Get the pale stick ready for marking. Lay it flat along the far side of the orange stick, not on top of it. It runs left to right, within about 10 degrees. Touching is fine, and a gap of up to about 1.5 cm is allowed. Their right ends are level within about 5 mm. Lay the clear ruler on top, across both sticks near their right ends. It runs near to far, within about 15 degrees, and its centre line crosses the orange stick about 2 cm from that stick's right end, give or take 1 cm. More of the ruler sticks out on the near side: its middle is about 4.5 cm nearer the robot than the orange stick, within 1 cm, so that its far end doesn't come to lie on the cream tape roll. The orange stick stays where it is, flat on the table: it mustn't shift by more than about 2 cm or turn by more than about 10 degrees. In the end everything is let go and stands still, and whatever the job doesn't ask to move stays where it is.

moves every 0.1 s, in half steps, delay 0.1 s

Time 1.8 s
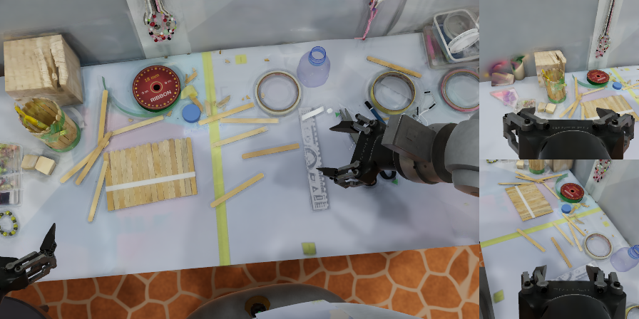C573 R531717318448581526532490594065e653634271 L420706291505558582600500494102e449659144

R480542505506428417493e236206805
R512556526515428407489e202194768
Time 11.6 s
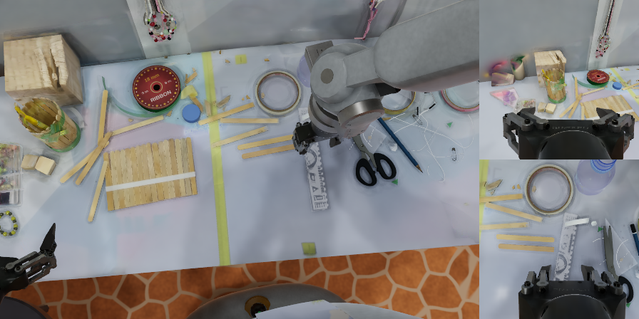C573 R535743327500600500597500522050e599602323 L420706291505558582600500494102e449659144

R499514496500516502500
R498508500500508500500e526536494
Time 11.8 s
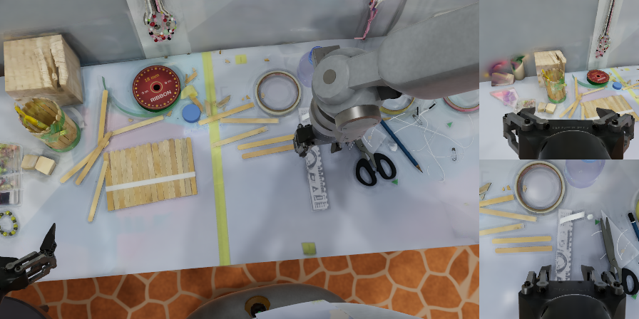C573 R536744326500600499599500514050e603607323 L420706291505558582600500494102e449659144

R496502501e519526497
R494500500
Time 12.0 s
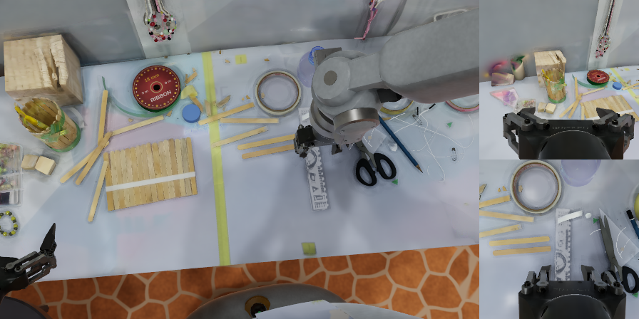C573 R536745326500600499599500512050e604610322 L420706291505558582600500494102e449659144

R497500503
hold
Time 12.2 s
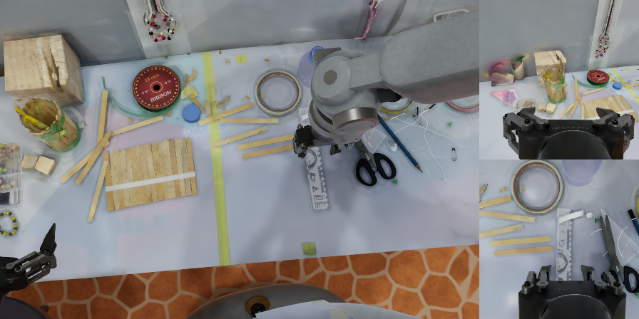C573 R536745326500600499599500512050e605610322 L420706291505558582600500494102e449659144

hold
hold
hold
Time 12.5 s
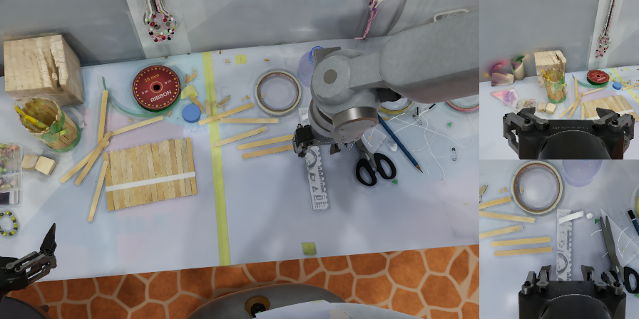C573 R536745326500600499599500512050e605611322 L420706291505558582600500494102e449659144

hold
R499504498
R499510498
R499508498e527540492
R499508498e534550488
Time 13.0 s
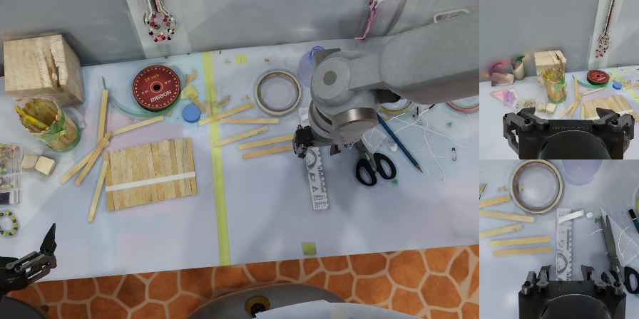C573 R536746326500600500599500512050e606613322 L420706291505558582600500494102e449659144

R496512493
R495510495
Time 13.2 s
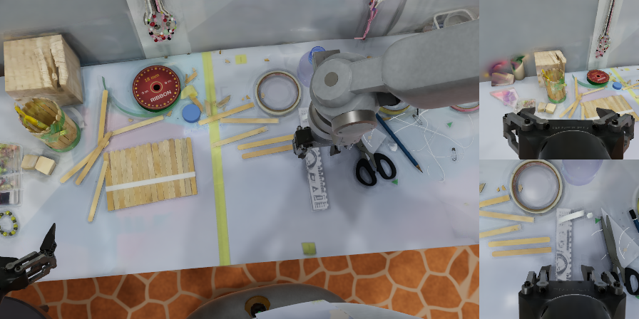C573 R536747325500600500599500512050e609617321 L420706291505558582600500494102e449659144

R496508499500502502500e519534490
R496510499e524544487
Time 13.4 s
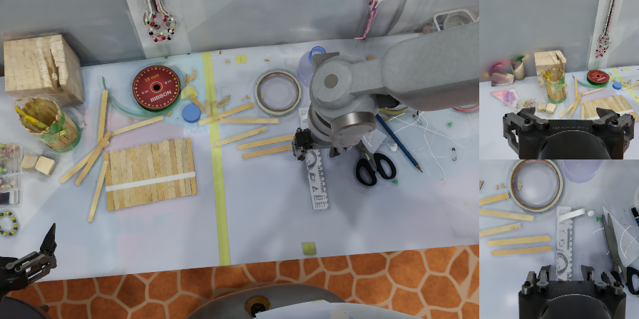C573 R535748325500600499599500512050e610619321 L420706291505558582600500494102e449659144

R497510495
R497506495
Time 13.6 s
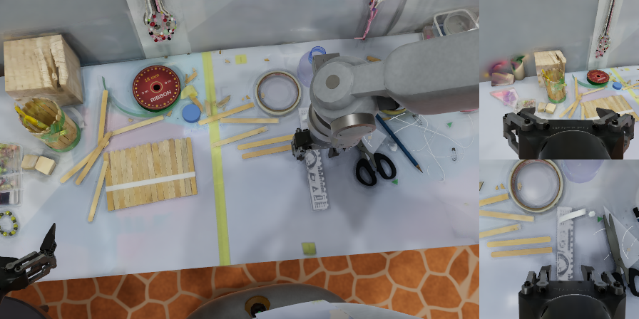C573 R535749325499600499599501511050e612623320 L420706291505558582600500494102e449659144

R498504500e513528491
R500506500e515534489
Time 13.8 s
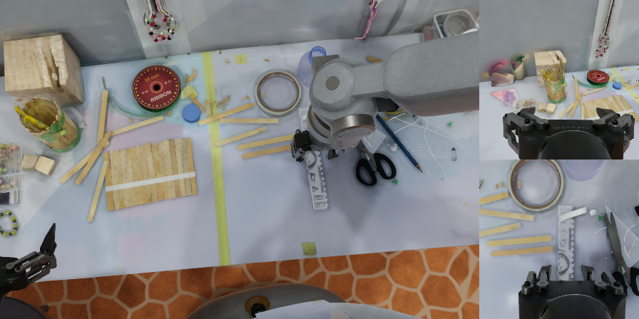C573 R535749325499600499599501511050e612625319 L420706291505558582600500494102e449659144

R499508498
R498506500
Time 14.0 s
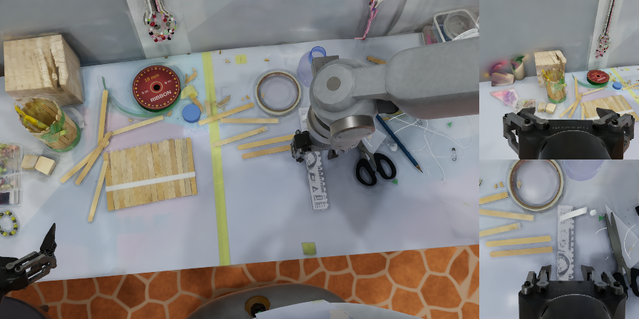C573 R535750325499600499599501511050e614628318 L420706291505558582600500494102e449659144

R498506500
R500500500
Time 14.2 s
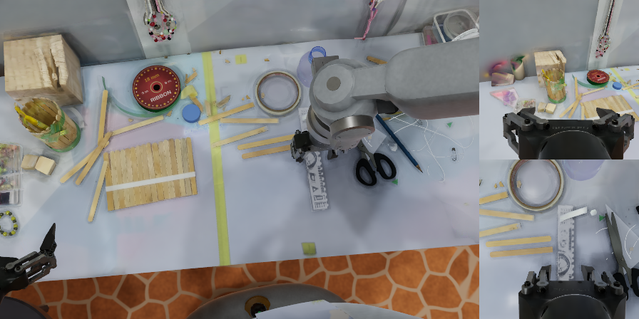C573 R535750325499600499599501511051e614628318 L420706291505558582600500494102e449659144

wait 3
R500502500500500500493
R500502500500500500493
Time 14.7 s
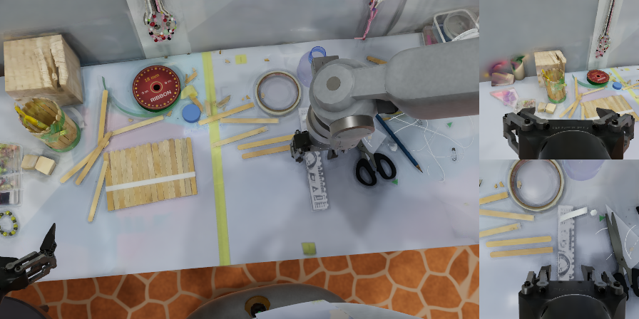C573 R535750325499600499599501511050e614628318 L420706291505558582600500494102e449659144

R500502500500500500489
R498502500500500500492e513526489
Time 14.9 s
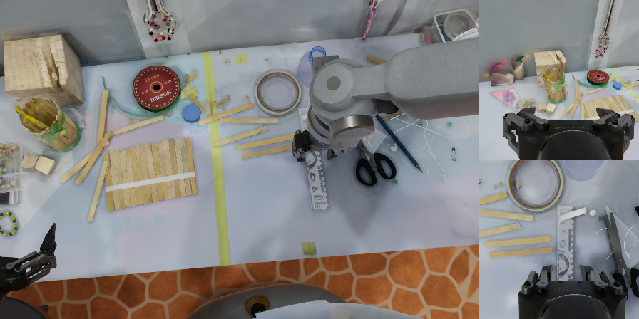C573 R535750325500600499599501511046e614629318 L420706291505558582600500494102e449659144

R499502498500500500487e516532487
R499504496500502502491
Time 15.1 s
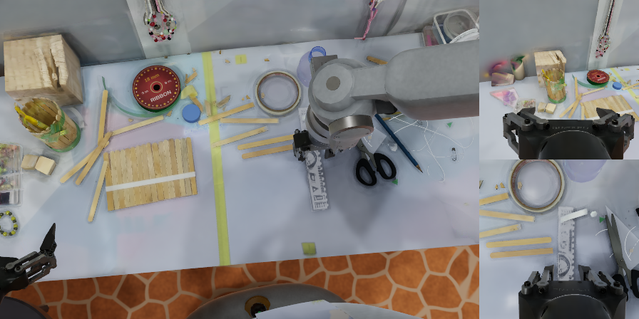C573 R535750325500600500599500511039e615630317 L420706291505558582600500494102e449659144

R501504496500500502487
R499504496498500500491
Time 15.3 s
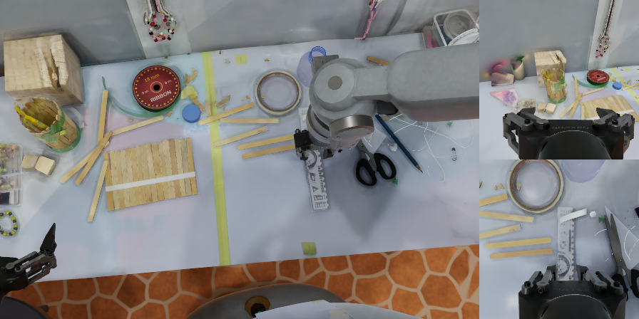C573 R535750326499600500599501511033e616632316 L420706291505558582600500494102e449659144

R497496495498500500492e508520492
R495488495500500500492e513522489
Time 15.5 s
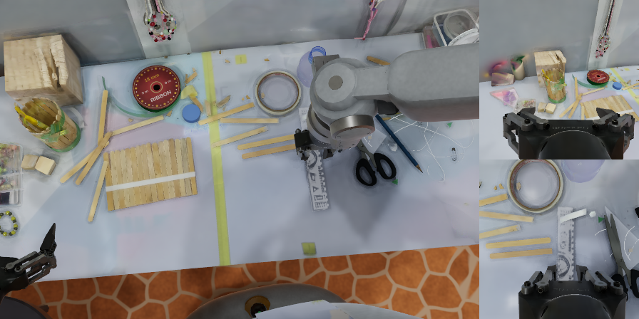C573 R535750325500600500599500511033e616633316 L420706291505558582600500494102e449659144

R489478495500500502492
R483472496
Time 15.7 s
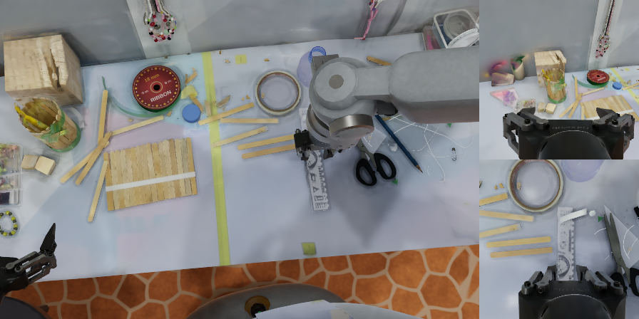C573 R535749325500600499599500511033e617634315 L420706291505558582600500494102e449659144

R488482499
R492492500e500508498
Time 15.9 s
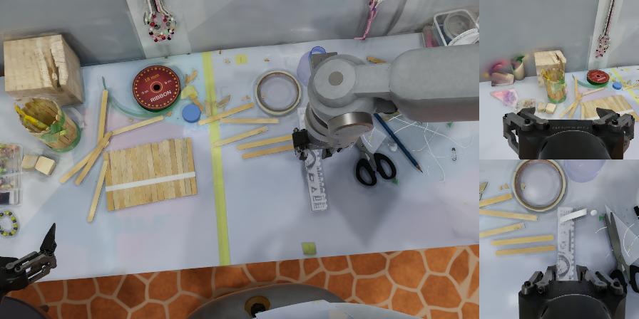C573 R534747325499600499599501511033e617634315 L420706291505558582600500494102e449659144

R497498497e503510497
R497498497
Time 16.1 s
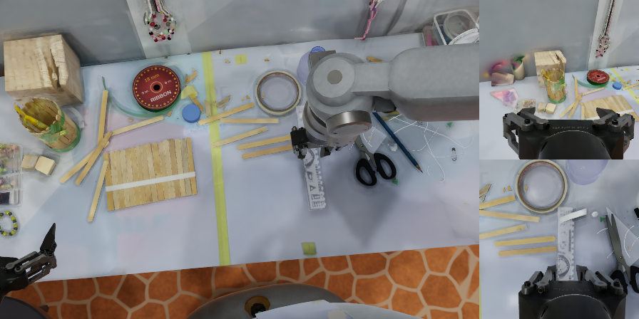C573 R533746325499600499599501511033e617635315 L420706291505558582600500494102e449659144

hold
hold
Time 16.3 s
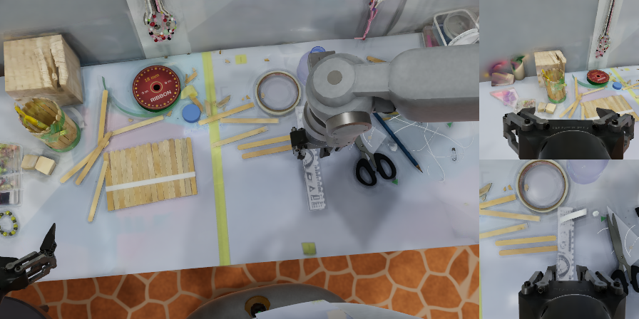C573 R533746325499600499599501511033e617635315 L420706291505558582600500494102e449659144

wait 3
R485498486500494500490
R469496474500488500490
R462506470500486500490
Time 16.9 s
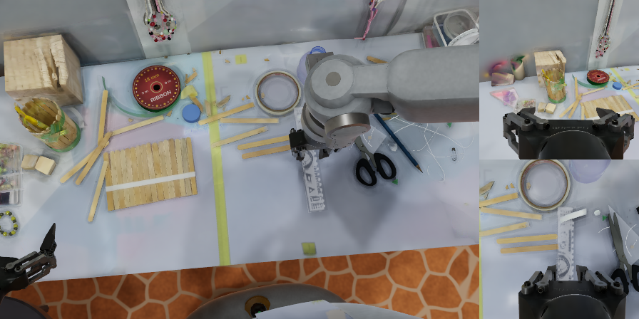C573 R532745323499600499599501513033e616635316 L420706291505558582600500494102e449659144

R466518473500488498490e471532507
R484520482500494498490e484532500
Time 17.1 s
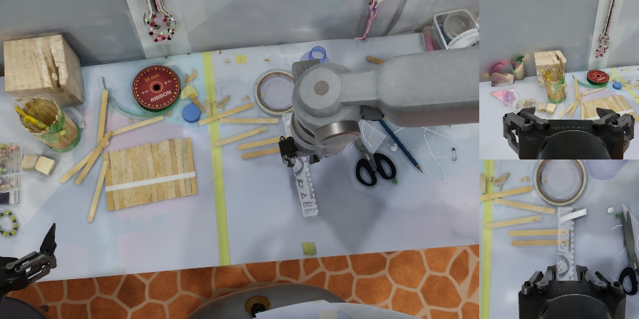C573 R528746321499600500598501518033e613637317 L420706291505558582600500494102e449659144

R492516492
R498510501
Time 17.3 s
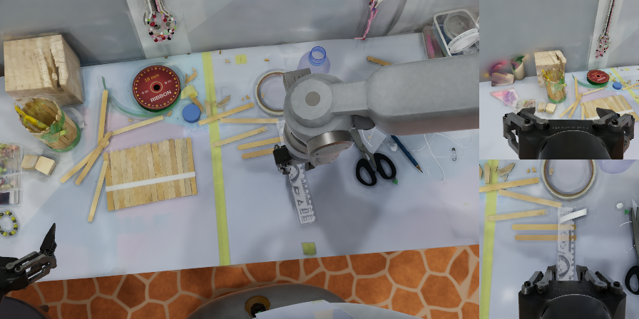C573 R526748319500600500598500520033e611640317 L420706291505558582600500494102e449659144

R498508501
R498504500500500502518
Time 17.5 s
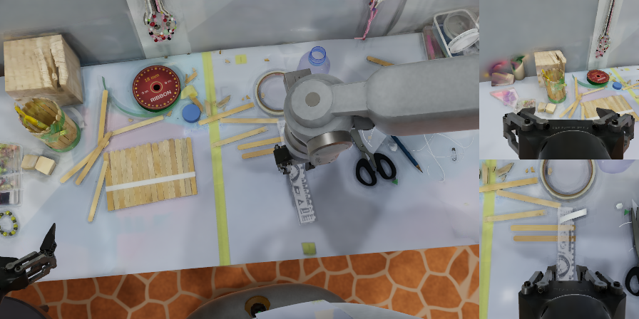C573 R527749319500600500598500520033e611640317 L420706291505558582600500494102e449659144

R498502500500500502518
R500502500500500500514
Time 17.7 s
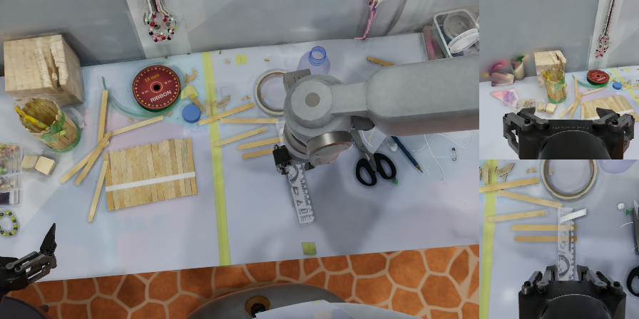C573 R526749319500600500598501520040e611640317 L420706291505558582600500494102e449659144

R500502500500500500505
hold
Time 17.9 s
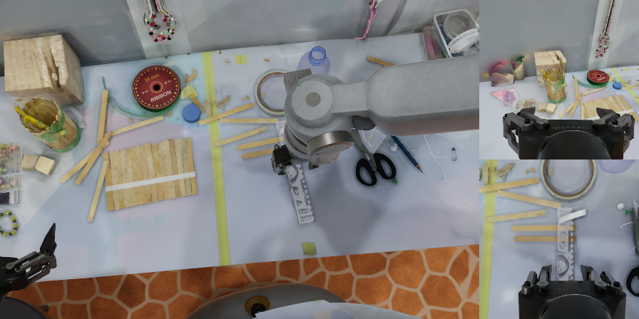C573 R526749319499600500598501520049e612640317 L420706291505558582600500494102e449659144

hold
hold
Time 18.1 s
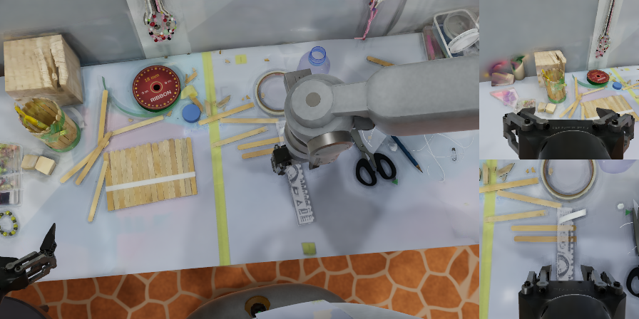C573 R526749319499600500598501520050e612640317 L420706291505558582600500494102e449659144

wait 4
R500482500
R500464498
R502434499500500500513
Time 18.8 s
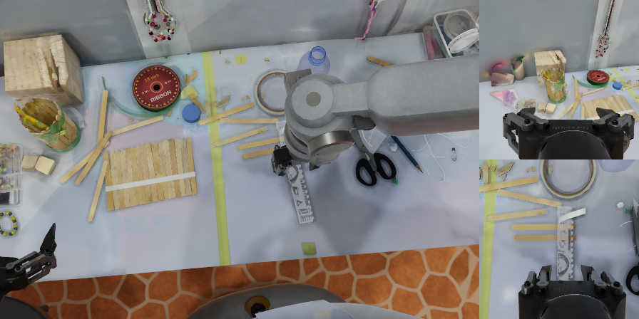C573 R526747319500600499598501520050e612639317 L420706291505558582600500494102e449659144

R506416500500500500512
R519412499502500500533
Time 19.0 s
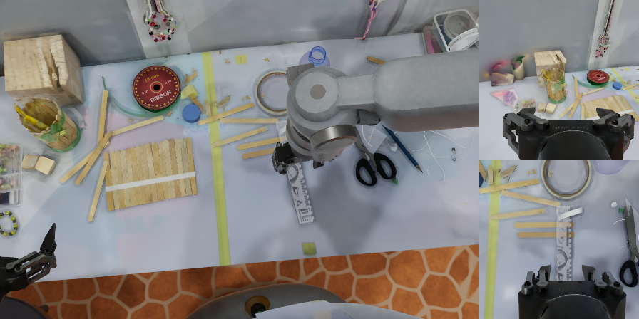C573 R527741318500600498598500519056e614636317 L420706291505558582600500494102e449659144

R531416491502498500528e547466479
R534434486502498500534e548472475
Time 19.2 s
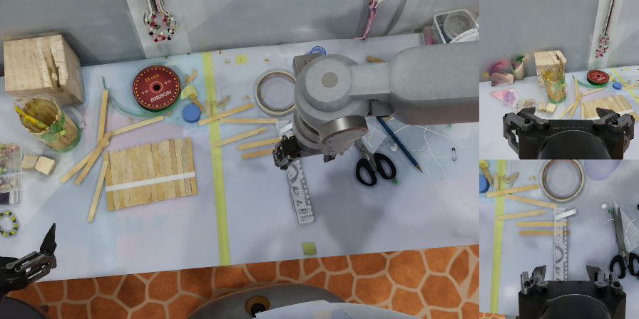C573 R530732317500600499598500519075e617632315 L420706291505558582600500494102e449659144

R530450487501500502520
R518472492502500500512
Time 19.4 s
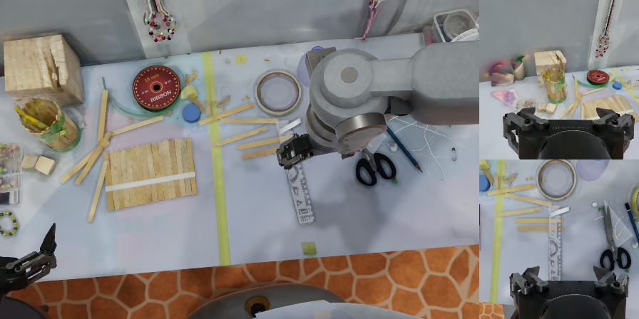C573 R533726316500600499598500520094e621630313 L420706291505558582600500494102e449659144

R504488499
hold
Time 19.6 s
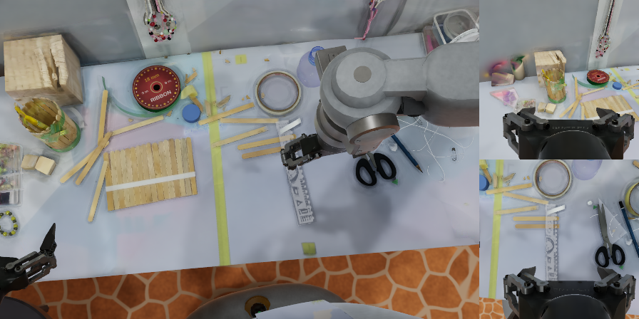C573 R535724315500600499598500520101e624629312 L420706291505558582600500494102e449659144

hold
hold
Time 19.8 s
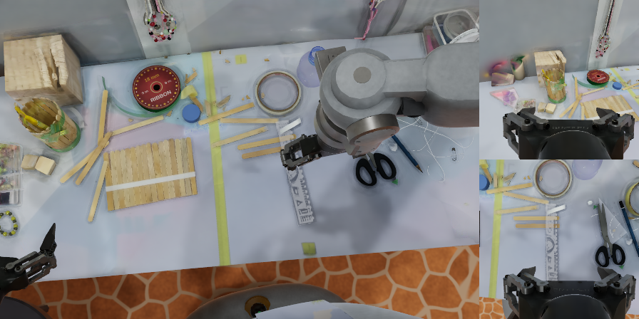C573 R535724315500600499598500520101e624629312 L420706291505558582600500494102e449659144

hold
hold
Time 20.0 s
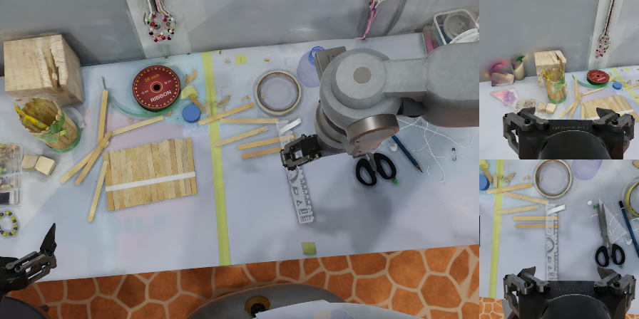C573 R535724315500600499598500520101e624629312 L420706291505558582600500494102e449659144

hold
hold
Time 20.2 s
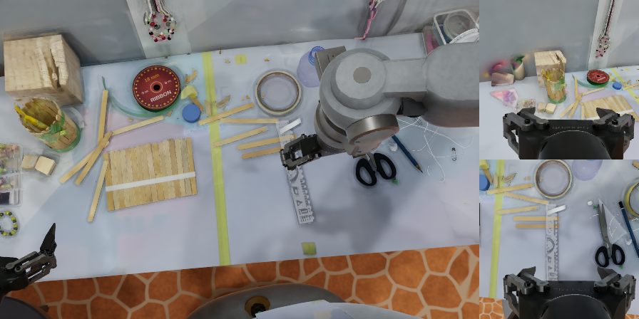C573 R535724315500600500598500520101e623629312 L420706291505558582600500494102e449659144

hold
hold
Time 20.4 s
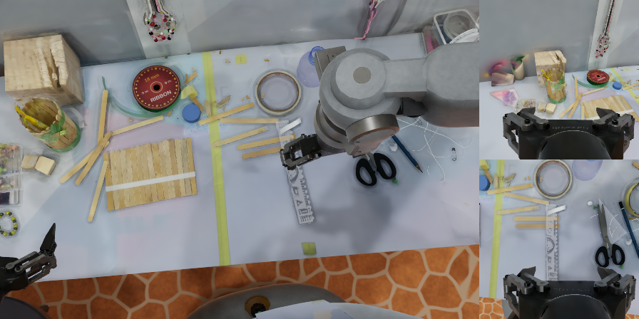C573 R535724315500600500598500520101e623629312 L420706291505558582600500494102e449659144

hold
hold
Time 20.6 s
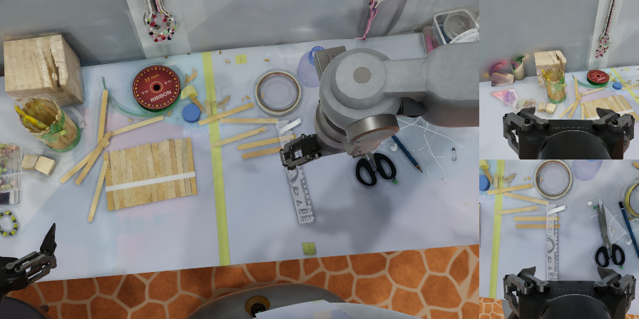C573 R535724315500600500598500520101e623629312 L420706291505558582600500494102e449659144

hold
hold
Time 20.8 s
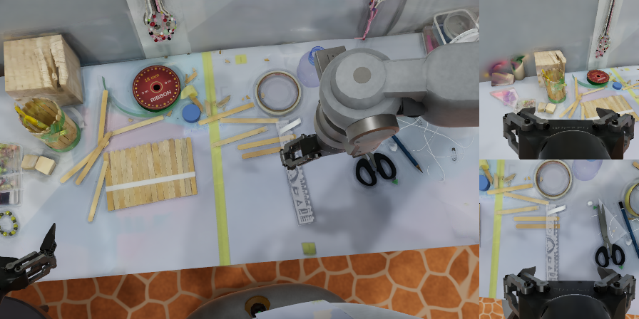C573 R535724315500600500598500520101e623629312 L420706291505558582600500494102e449659144

done
